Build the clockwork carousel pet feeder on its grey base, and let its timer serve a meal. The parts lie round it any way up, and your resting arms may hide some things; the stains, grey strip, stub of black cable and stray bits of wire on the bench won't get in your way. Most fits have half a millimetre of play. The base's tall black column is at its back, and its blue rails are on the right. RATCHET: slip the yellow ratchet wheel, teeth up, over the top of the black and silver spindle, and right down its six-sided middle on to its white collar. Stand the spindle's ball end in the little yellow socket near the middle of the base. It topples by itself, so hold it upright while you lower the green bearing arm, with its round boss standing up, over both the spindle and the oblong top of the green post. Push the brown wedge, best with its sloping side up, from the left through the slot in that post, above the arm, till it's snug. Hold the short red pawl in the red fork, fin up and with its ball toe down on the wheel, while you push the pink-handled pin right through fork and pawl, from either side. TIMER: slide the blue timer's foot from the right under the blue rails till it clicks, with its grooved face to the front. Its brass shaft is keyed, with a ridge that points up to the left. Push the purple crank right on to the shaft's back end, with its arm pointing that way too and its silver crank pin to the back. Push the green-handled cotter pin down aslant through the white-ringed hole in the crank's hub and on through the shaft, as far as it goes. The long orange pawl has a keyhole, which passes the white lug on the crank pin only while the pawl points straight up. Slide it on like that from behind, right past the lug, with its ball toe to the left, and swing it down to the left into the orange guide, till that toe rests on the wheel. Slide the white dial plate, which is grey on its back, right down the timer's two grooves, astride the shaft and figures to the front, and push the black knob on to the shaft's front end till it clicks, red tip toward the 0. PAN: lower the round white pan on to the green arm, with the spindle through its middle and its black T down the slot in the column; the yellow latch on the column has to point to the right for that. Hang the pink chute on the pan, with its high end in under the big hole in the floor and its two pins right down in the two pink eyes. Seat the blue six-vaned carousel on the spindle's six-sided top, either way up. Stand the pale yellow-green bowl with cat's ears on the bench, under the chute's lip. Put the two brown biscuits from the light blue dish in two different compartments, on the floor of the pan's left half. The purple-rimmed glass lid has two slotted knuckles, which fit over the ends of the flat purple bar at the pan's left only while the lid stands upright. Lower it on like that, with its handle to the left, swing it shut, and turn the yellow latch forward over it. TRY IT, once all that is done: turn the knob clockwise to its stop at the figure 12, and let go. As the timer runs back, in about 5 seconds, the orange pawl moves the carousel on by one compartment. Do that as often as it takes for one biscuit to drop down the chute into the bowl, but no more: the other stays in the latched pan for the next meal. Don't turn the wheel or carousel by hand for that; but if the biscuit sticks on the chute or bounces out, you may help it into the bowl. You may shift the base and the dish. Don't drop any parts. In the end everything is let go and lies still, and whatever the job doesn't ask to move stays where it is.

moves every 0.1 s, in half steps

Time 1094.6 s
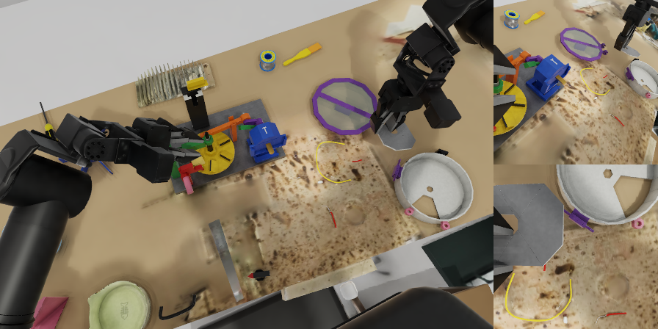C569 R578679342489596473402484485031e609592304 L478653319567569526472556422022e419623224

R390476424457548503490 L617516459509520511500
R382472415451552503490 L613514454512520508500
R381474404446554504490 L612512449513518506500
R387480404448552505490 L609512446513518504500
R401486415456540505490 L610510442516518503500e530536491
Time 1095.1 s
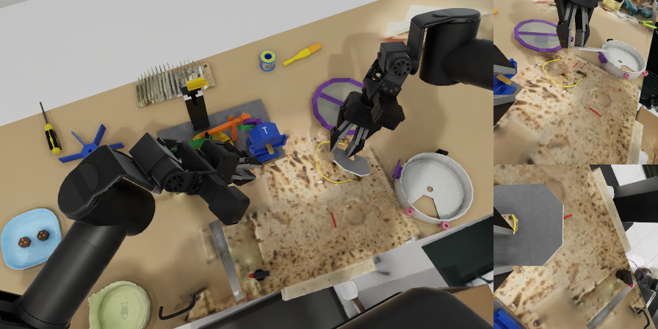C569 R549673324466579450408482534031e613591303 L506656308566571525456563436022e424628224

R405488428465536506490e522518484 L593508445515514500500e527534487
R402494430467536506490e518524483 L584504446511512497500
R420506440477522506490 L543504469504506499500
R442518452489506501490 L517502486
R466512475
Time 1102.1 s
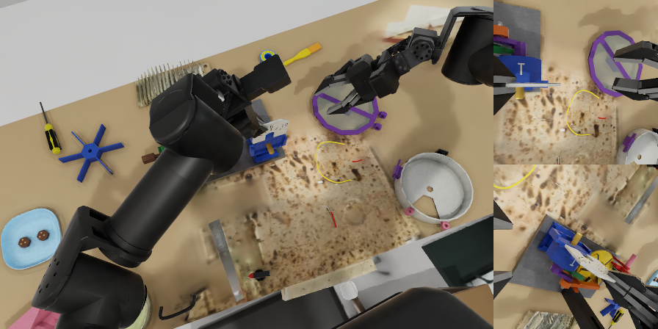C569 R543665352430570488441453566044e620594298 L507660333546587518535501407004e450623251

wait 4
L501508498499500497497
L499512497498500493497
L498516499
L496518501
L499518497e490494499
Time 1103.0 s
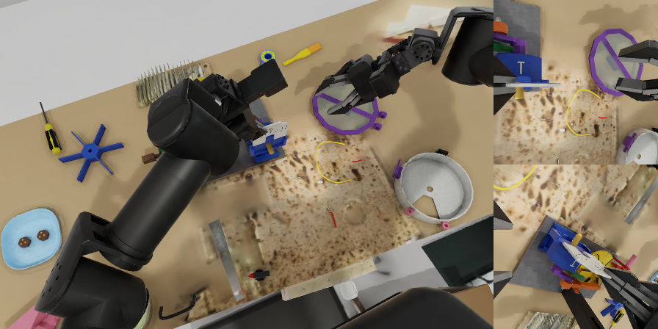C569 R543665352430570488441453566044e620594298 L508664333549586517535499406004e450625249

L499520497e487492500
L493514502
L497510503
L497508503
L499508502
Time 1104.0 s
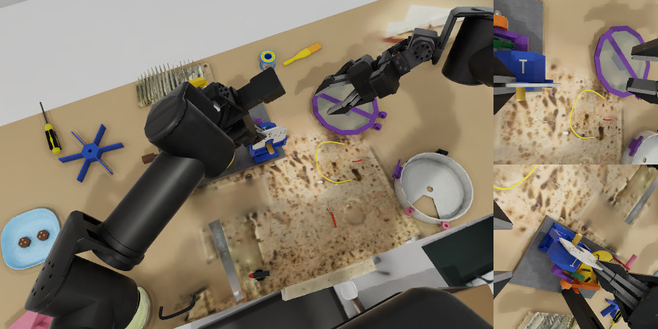C569 R543665352430570488441453566044e620594298 L507669333548586517536499407004e448623249

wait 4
L500506500
L499514502
L500520500
L501524498
L501522498e497496501
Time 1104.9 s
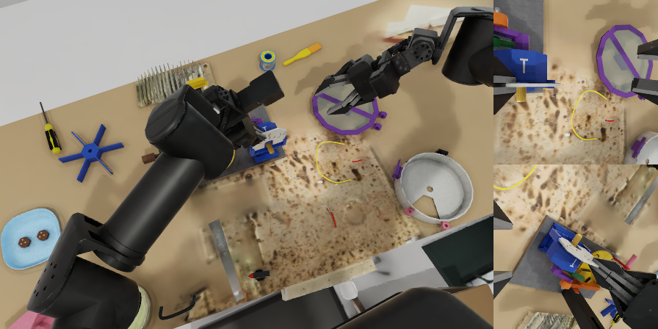C569 R543665352430570488441453566044e620594298 L507672333549586517536499407004e448624249

L501520498e497492503
L498512499
L500510500
L500506500
L500504500
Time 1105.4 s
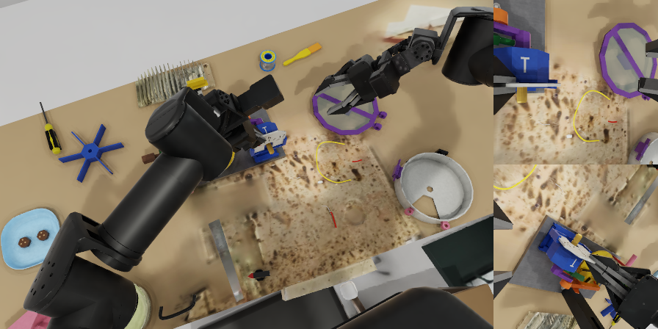C569 R543665352430570488441453566044e620594298 L507674333549586517535499406004e447623249

hold
hold
R500500500500500500490 L500504500497498501515
R500500500500500500490 L500504500497498501515
R500500500500500500493 L500500500500500500512
hold
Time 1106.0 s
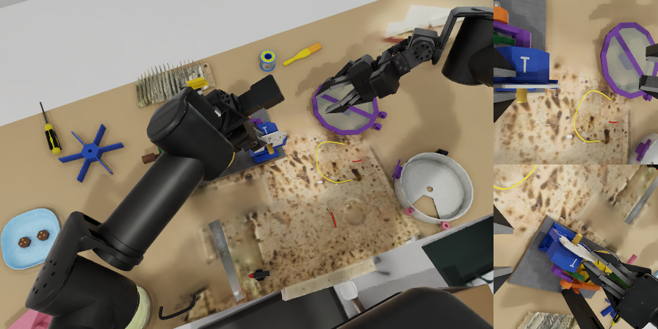C569 R543665352430570488441453566034e620594298 L507675333548586517536498407017e447623249

hold
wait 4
L490484497
L483470493
L473452494
L471444493
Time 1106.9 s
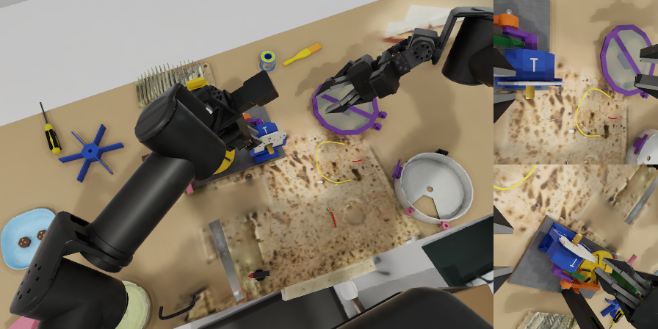C569 R543665352430570488441453566034e621593297 L503668331548586516536498407018e443621248

R490516478498512487500 L463442491
R483534455494524473500 L460442487
R467526412494522473500 L448434484e448462492
R457520390495520475500 L443426482e443456488
R452514378494516479500 L445436487
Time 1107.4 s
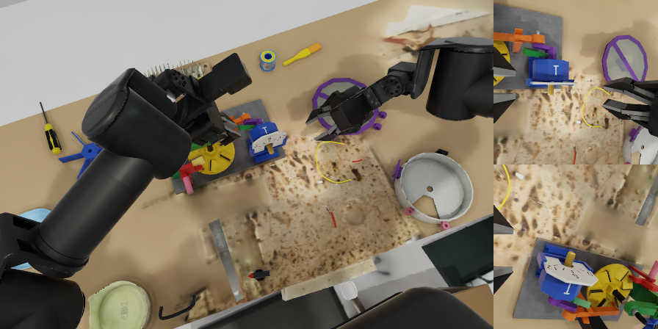C569 R537673336446584498448469580034e628589292 L491652327548586517536498407018e432614246

R452510378495514482500 L461450490
R452508378495514482500 L481474494
R453508376495512482500 L494490500
R448508377495510484500e455540530
R450508378495510484500e436560537
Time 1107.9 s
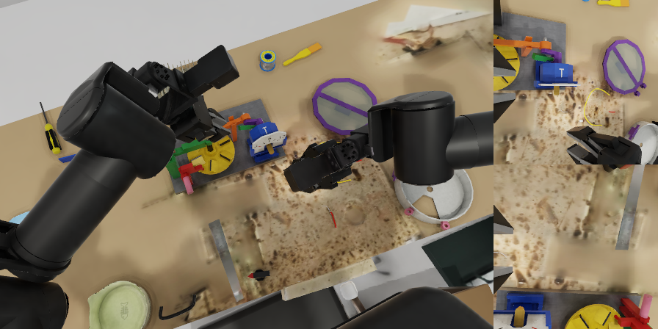C569 R527676307463593503457481588034e622594295 L488648326548586517536499407018e428611245

R448510373494512486500
R448508377495512484500
R448508379495512484500
R443508380494514486500
R448514379494520477500e330526529
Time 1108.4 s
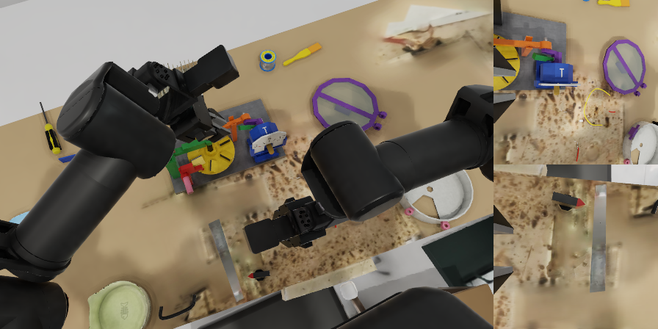C569 R517680280476597502467489594034e596612302 L487648326548586517536498407018e428611245

R443516361494526467500e305496534
R451520376494532458500e304478529
R466526401497538449500e312470519
R486524450504530455500e365472510
R499518489509516471500e426480502
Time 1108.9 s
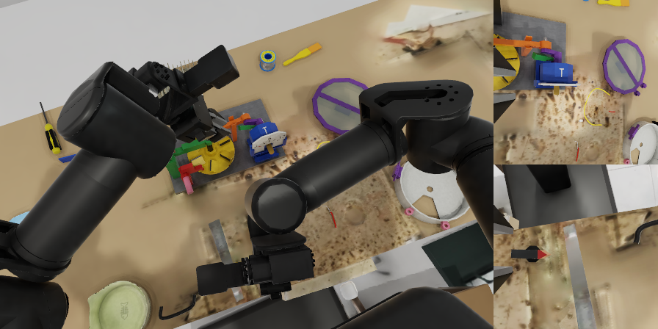C569 R510684260498600499484501599034e569610305 L488648326548586517536498407018e428611245

R500508506506502494500
hold
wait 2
R499514502
R497528501
R501538498499502497500
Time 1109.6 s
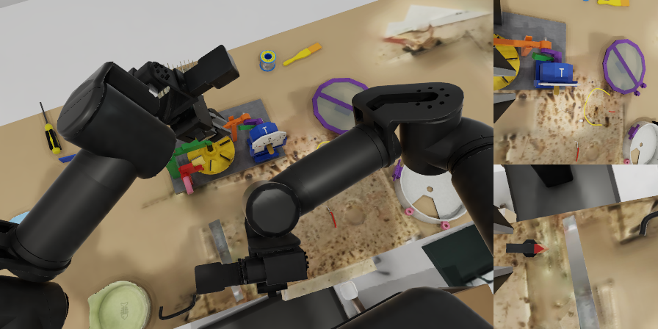C569 R509688261499600501484499599034e567611305 L488648326548586517536498407018e428611245

R501540496
R501542496
R501540496
R500532494
R499524496
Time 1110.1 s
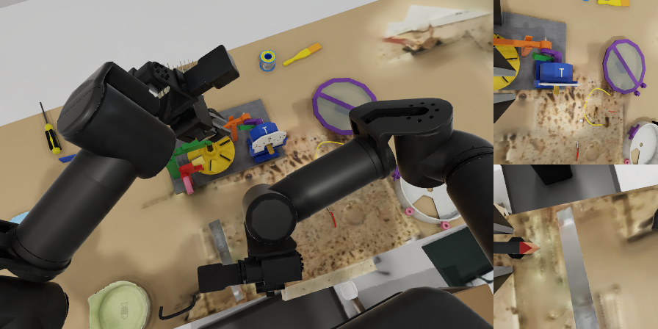C569 R510697261500600500485500599034e567617302 L488648326548586517536498407018e428611245

R499512496e498500499
R499504496e497494503
hold
hold
R498500499499500502466
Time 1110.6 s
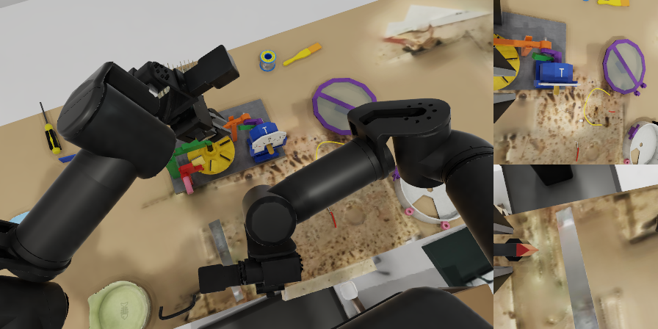C569 R510698261500600500485500599027e567617302 L488648326548586517536498407018e428611245

R498500499499500502466
R500498500500500500479
R500500500500500500488
R500500500500500500488
R500500500500500500488
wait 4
R500484500
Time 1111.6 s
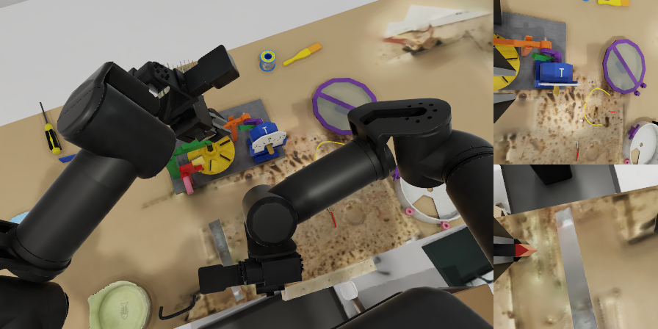C569 R510698260500600500485500599012e567616302 L488648326548586517536498407018e428611245

R500468500
R497448503
R496434505
R496458507
R496488507
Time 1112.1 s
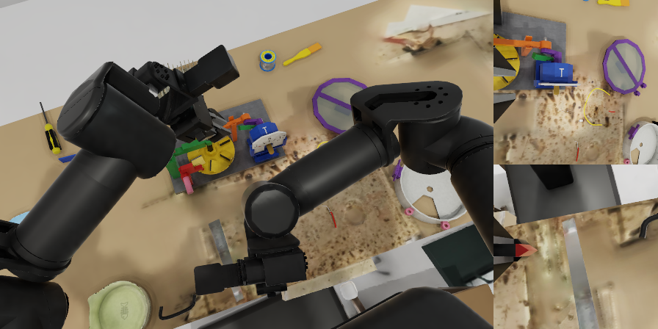C569 R509687260500600500484500599012e567610305 L488648326548586517536498407018e428611245

hold
hold
R508480528503504503490
R515458553506506506490
R517462568522516524490
R515476567534524538490
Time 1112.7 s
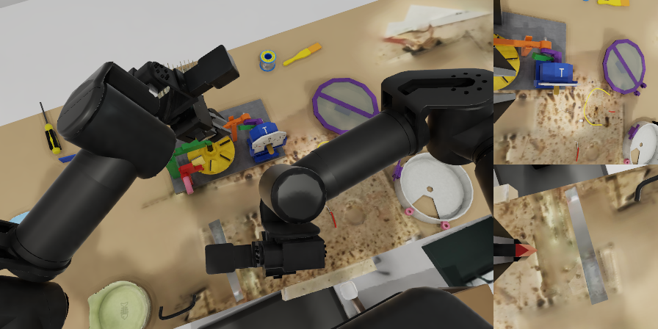C569 R511681272488598513494486599012e578607307 L488648326548586517536498407018e428611245

R522486549536526539490e604508488
R520488544537528535490e588512481
R524494543539526529490
R524498543542526528490
R525502541545524524490
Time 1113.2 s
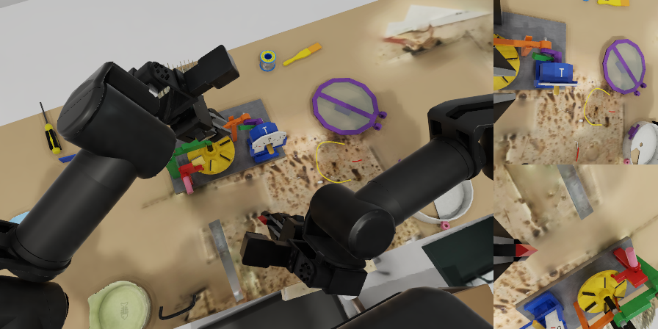C569 R515677288467575557528450582012e598614300 L488648326548586517536498407018e428611245

R525506541546522521490
R522508543549520517490
R531512554556524515490e559598372
R536524551558518510490e534552418
R527524548555508505490
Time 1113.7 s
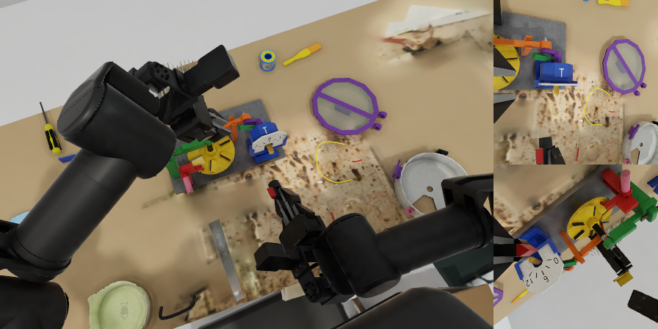C569 R519676303468530590547423542012e610632279 L488648326548586517536498407018e428611245

R516528555554500500490
R513530567558494497490e496516480
R506542567535494496490e497518476
R505560558509500497490
R499530535
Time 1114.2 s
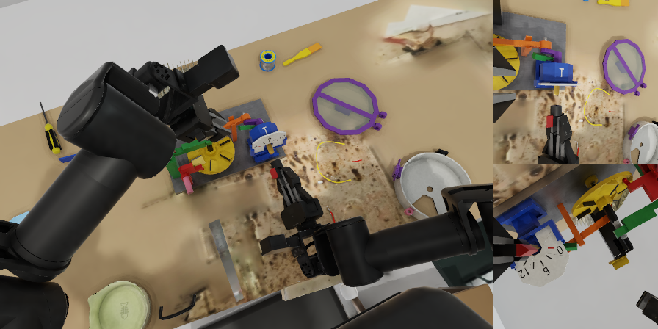C569 R521685319466501594546413517012e608636275 L488648326548586517536498407018e428611245

R500506513
hold
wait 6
R497502503498500499490
R493504508496498501490
R494502513
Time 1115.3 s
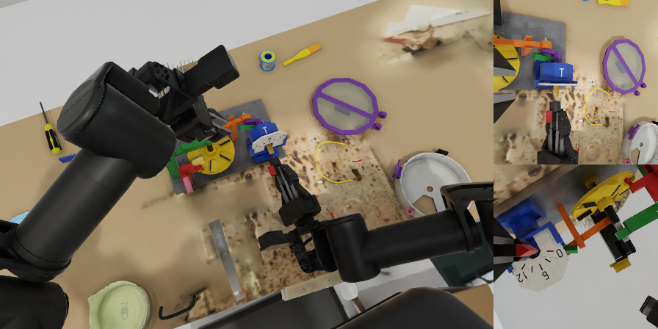C569 R520686320465502594547414519012e607636276 L488648326548586517536498407018e428611245

R497500516e505508483
R497502516e505512476
R503508511
R499506510
R498502512
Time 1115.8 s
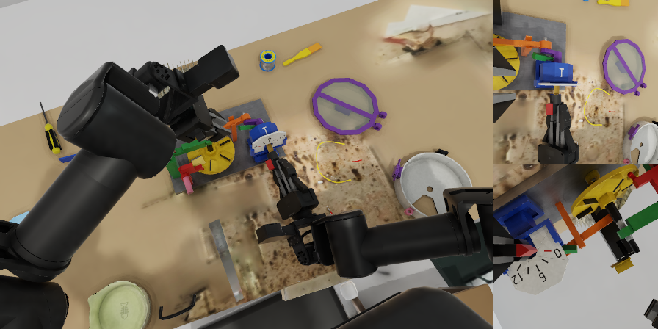C569 R519686324465502594546414519012e608637274 L488648326548586517536498407018e428611245

R498500508
Re501506490
Re502506488
hold
hold
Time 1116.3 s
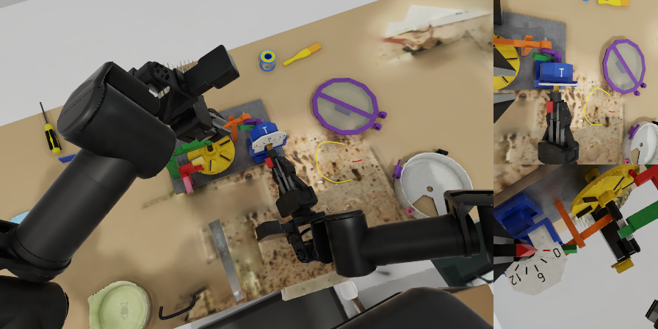C569 R518686325465502594547414519012e608637273 L488648326548586517536498407018e428611245

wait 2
R498500508
R495500517502502501490
R494500519
R495500517
R497500510
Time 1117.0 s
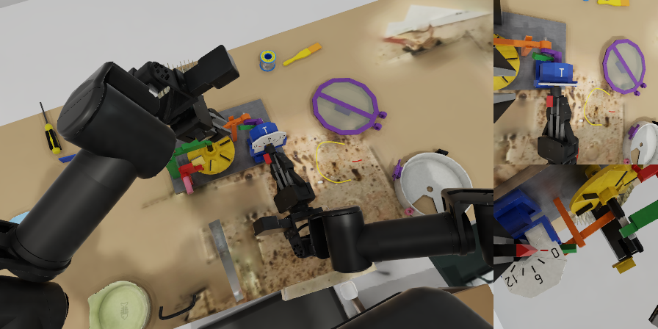C569 R517686328466501594547413518012e606638273 L488648326548586517536498407018e428611245

R499500504e500504492
Re503504490
hold
hold
hold
R501500503500500500514
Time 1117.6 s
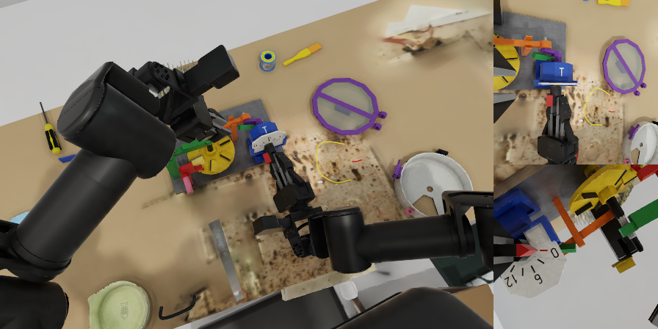C569 R517686328466501594547414518013e607638272 L488648326548586517536498407018e428611245

R501500503500500500514
R502500501500500500512
hold
hold
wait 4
R507500483
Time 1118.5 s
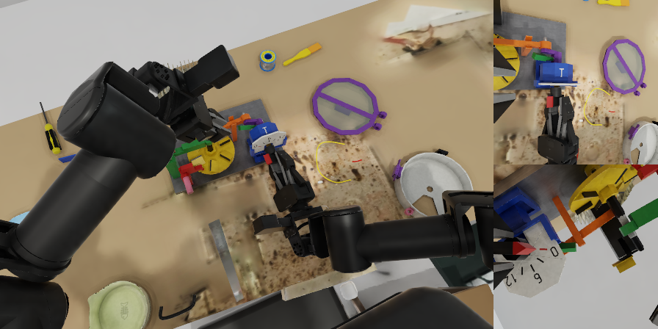C569 R517686328466500594547414518026e607638272 L488648326548586517536498407018e428611245

R513500466
R519504447
R521504439
R543488457e547490464 L474484490
R565468480e570470470 L445468481
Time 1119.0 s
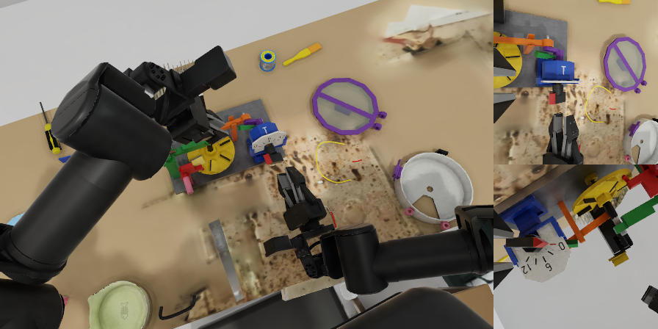C569 R524683317465500594547414518026e615636267 L485646324549586516535498406018e426610243

R599466493491508503500 L417452476
R612470491481514507500 L410444472
R618476491471522514500 L423452478
R616478490462526520500e580422471 L441462482
R616478490460528521500e575410475 L470480489
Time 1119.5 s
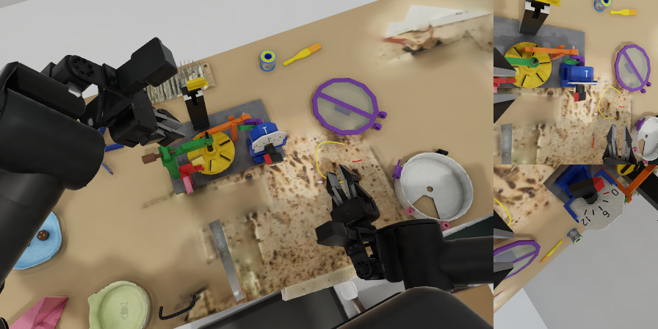C569 R553677315481521596562427529026e635618263 L467635318548586517536498407018e415604235

R621484488458532520500 L488492498
R618484491458532520500
R614486491458530520500
R611488493459530519500
R610492490459530519500
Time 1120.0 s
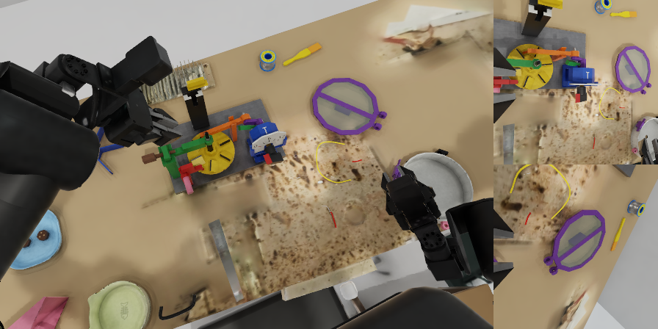C569 R583674313500557582584456531026e643583271 L466635318548586517536498407018e415604234

R610494490458530520500
R612500489456530520500
R614500490457530518500e437368541
R614500491459530517500e435382528
R614506491457528516500
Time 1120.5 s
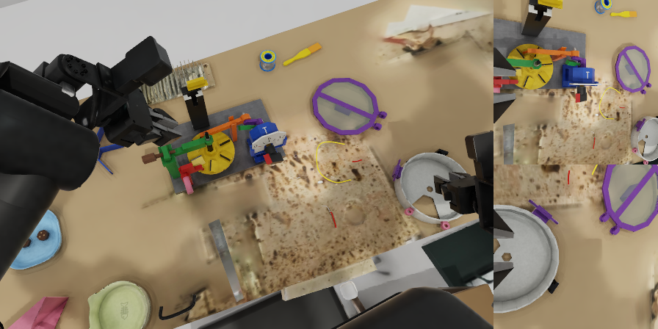C569 R612676309504587550598486516026e631550281 L466635318548586517536498407018e415604234

R614510496459530519500
R613518506466526516500
R612530510471524514500
R581548515486514506500
R552562516
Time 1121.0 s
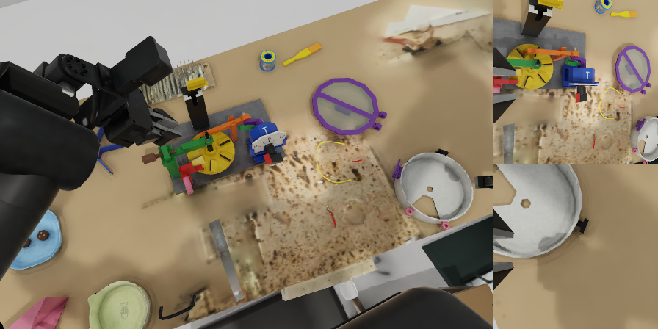C569 R636684311500596527600500499026e629545281 L466635318548586517536498407018e415604234

R521544500
R507514498
hold
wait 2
R497516501
R497530503
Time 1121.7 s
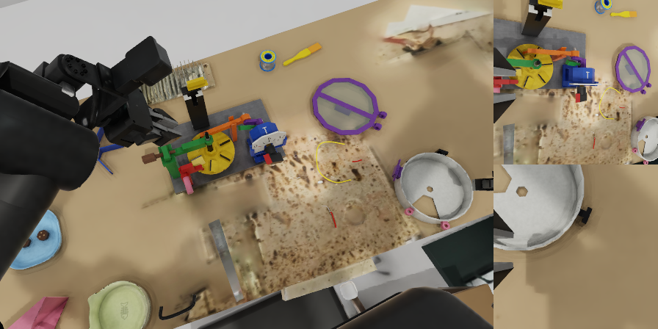C569 R638690311500596526600500499026e632552282 L466635318548586517536498407018e415604234

R496538505
R498540508
R499540510
R500540508
R500532508
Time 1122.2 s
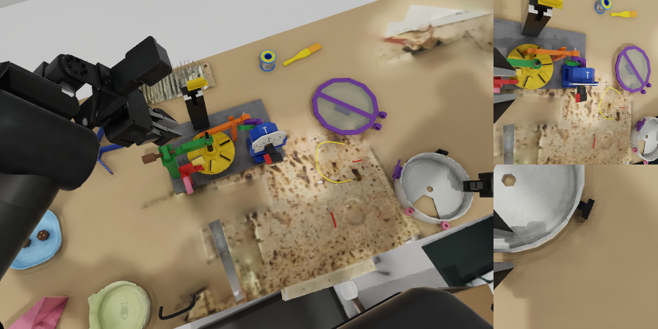C569 R638699313500597526600500499026e636561281 L466635318548586517536498407018e415604234

R500524506
R501512504
hold
hold
hold
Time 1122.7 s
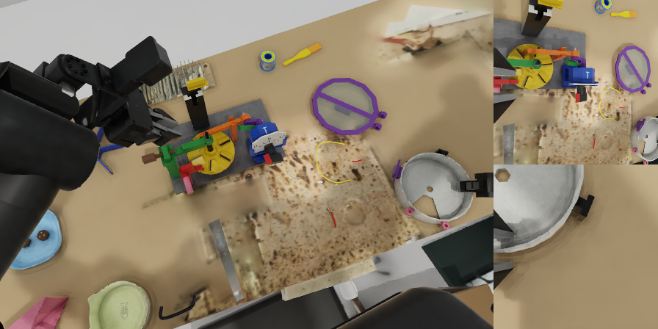C569 R638702314500597526600500499026e637564280 L466635318548586517536498407018e415604234

R501500498500500500474
R500500500500500500474
R500500500500500500486
R500500500500500500495
R500500500500500500495
R500500500500500500495
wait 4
R500484500
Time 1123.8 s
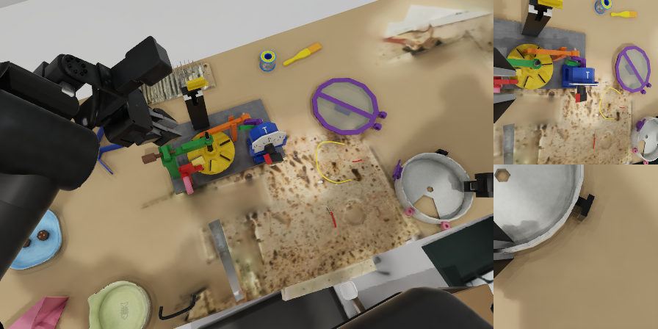C569 R638701313500597526600500499005e637563281 L466635318548586517536498407018e415604234

R500468500
R501444504
R500430506
R501454504
R501484504
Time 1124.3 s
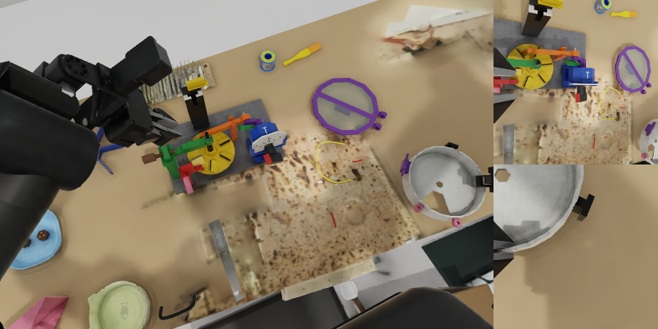C569 R638691313500597526600500499005e632553282 L466635318548586517536498407018e415604234

hold
R499498504
R499498504
R499498504
R499498504
R499498504
R499498504
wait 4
R464484508499514504495
R430470516497528510495
R396458526492524518495
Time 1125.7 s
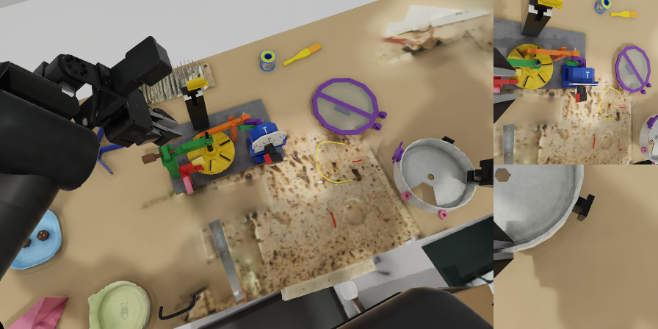C569 R629687315499597523599505485005e631550281 L466635318548586517536498407018e415604234

R387454528489518522495
R382452535489506522495
R383452533487498523495
R385452533487488521495
R387454534490480518495
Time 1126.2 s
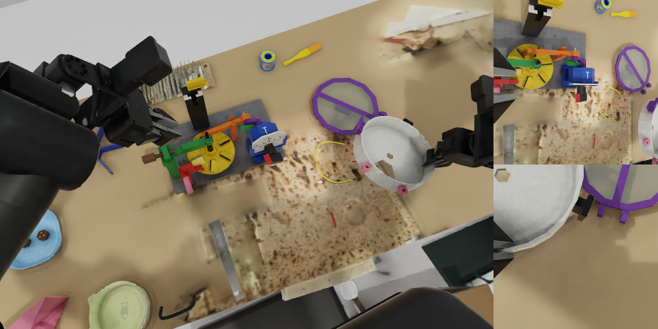C569 R599675322480598510596521483005e628545282 L466635318548586517536498407018e415604234

R387456532493472515495
R386458529496466513495
R384462529501462509495
R385464527505458506495
R385462525508454500495
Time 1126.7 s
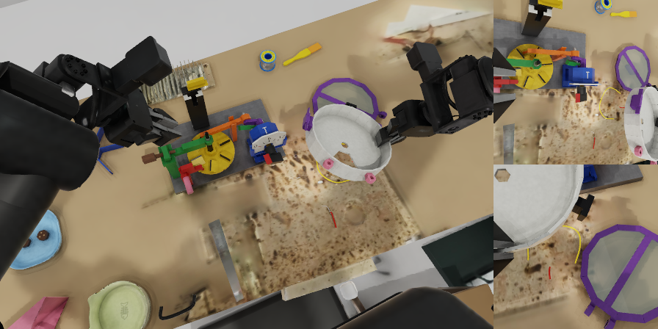C569 R570664329471596501595529515005e620545289 L466635318548586517536498407018e415604234

R385464527514454496495e441492540
R383466524517454493495e431486539
R383466524519456491495
R383468524525458487495
R385472527528462486495
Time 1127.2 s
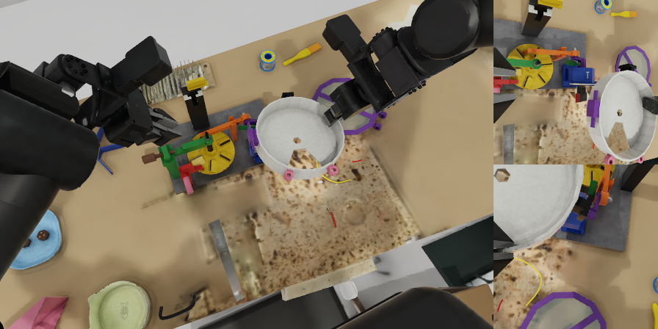C569 R540655336478597510583513555005e599540298 L466635318548586517536498407018e415604234

R383474524525468487495
R383474526523472488495
R380478528513484493495
R380482528503496499495
R382496530e412540521
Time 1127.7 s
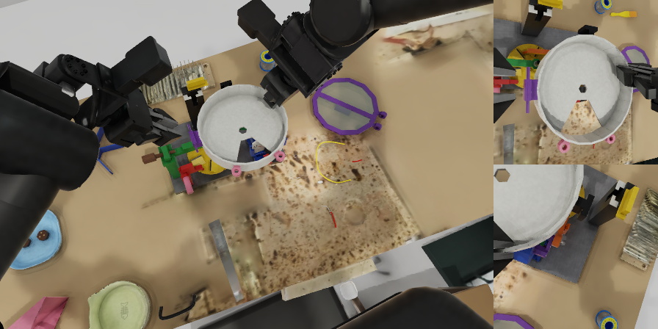C569 R510648344483597519574500567005e573539301 L466635318548586517536498407018e415604234

R382506530e418556522
R407532521
R435552515
R475540507e480546517
R494516500e505524512
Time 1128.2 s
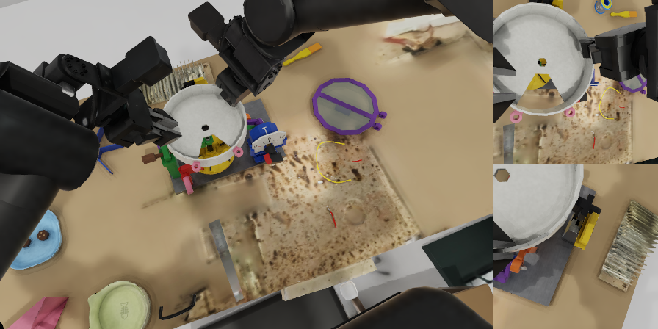C569 R492655348483597519574500568006e559550305 L466635318548586517536498407018e415604234

hold
hold
R503500503
R503500503
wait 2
R503504503
R503506503
R501512503
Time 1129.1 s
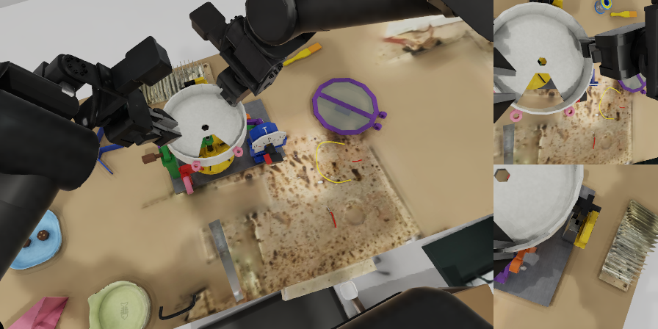C569 R493656348482597518574501568006e560552306 L466635318548586517536498407018e415604234

R501514503e519524514
R501518503e521530515
R496520499
R496518499
R498516499
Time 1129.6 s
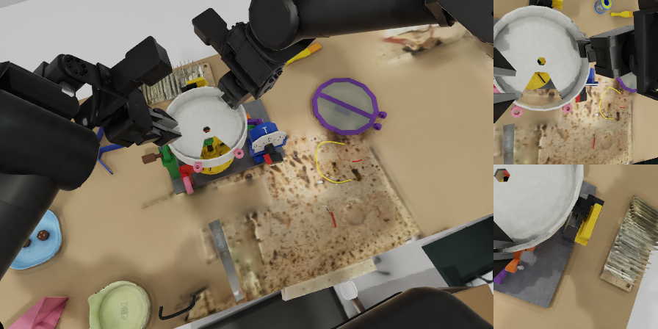C569 R493660349482597518574501567006e561557308 L466635318548586517536498407018e415604234

R498514499e510518507
R499514502e512520508
R498508499
hold
hold
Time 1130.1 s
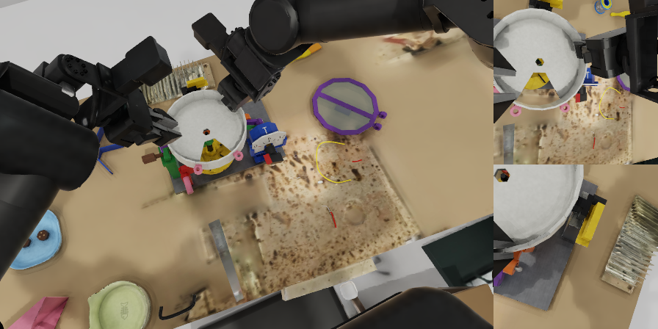C569 R492662348482597518574501568006e562560309 L466635318548586517536498407018e415604234

hold
R500508500
R500516500
R500520500
R500522500
R499522502e508524507
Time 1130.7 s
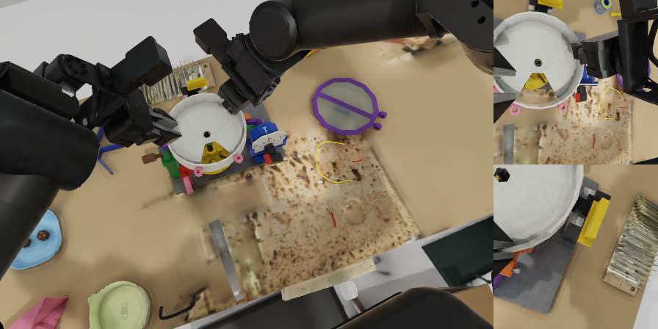C569 R492666348482597518574501568006e562562310 L466635318548586517536498407018e415604234

R499522502e510526507
R498518499
R500514500
R499506502
hold
